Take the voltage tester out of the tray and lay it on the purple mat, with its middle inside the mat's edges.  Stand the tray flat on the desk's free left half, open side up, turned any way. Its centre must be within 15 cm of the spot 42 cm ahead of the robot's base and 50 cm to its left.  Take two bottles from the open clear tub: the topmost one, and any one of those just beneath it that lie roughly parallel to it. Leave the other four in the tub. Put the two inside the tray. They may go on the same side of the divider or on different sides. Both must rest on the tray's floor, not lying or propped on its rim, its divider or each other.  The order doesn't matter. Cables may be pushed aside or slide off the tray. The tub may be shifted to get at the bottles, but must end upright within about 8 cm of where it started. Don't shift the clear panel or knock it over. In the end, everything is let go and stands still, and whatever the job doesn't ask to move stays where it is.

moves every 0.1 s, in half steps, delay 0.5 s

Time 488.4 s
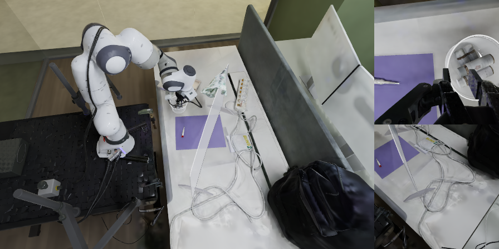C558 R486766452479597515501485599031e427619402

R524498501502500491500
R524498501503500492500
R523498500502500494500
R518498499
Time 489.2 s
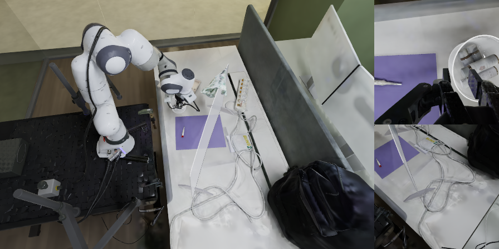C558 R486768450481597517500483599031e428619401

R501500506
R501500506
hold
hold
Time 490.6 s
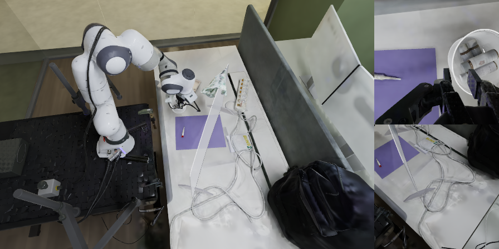C558 R487768450482597517500482598027e429619402

R502524507
R502522507
R501520506
R501522506
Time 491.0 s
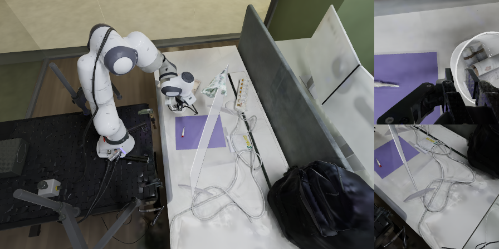C558 R486774451482597517500483599024e433621404

R502516504
R502518504
R502518504
R502520504
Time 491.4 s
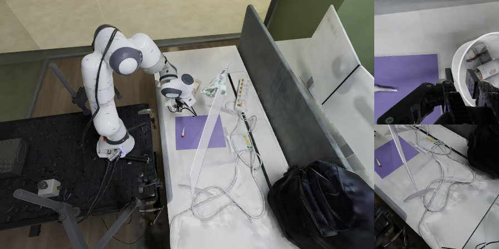C558 R486778451482597517500483599024e436623405

R502516504
R500510503
R503506502
hold
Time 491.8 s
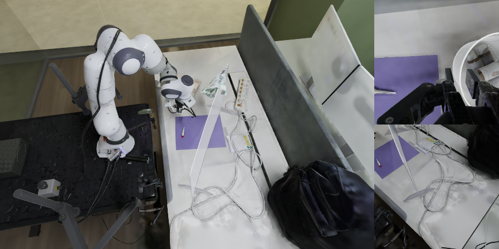C558 R486780452482597517500483598024e438624406

hold
hold
R500502500500500497476
R500502500498500499476
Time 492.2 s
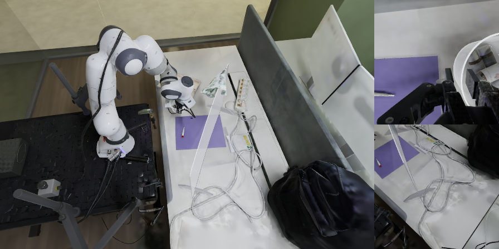C558 R485782452481597517500483598024e440625407

R497500500498500499480
R497500500500500500489
hold
hold
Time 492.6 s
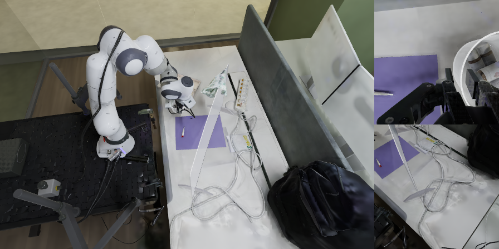C558 R486782452482597518500482598023e440625407

hold
hold
hold
hold
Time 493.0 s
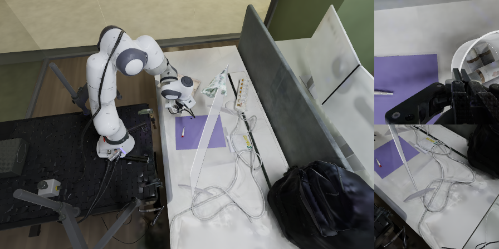C558 R486783452482597518500482598005e440625407

hold
hold
R498500496
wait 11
R500484497
R500470497
R500446500
R502422504
R508390503
R510366500
R513340492
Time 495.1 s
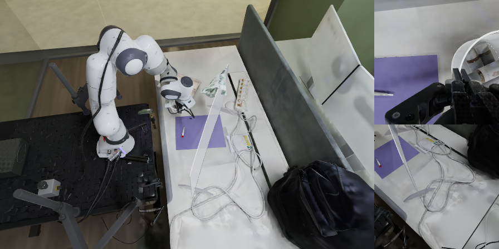C558 R486783452482597518501482598005e439625407

R514324488
R514316481
R512360484
R516360479494504498496
